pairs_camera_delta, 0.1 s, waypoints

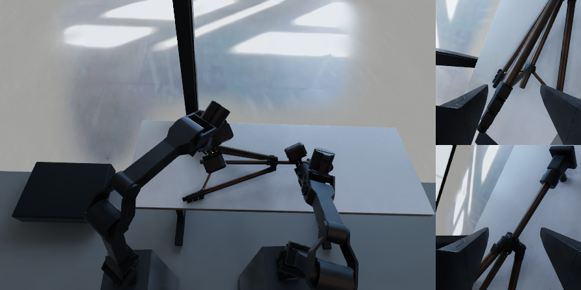R 286 65 926, 2 -28 96, 45 86 24, 59. L -29 -5 842, 12 6 99, 37 92 -10, 61. Camera 957, 3 -55 -84

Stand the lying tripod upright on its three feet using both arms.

R: position x=+11 y=+22 z=+42 rotation rx=+0.3 ry=-7.7 rz=+21.7 grip=+1 | L: position x=+49 y=+8 z=+26 rotation rx=-3.2 ry=-3.8 rz=+24.3 grip=-1
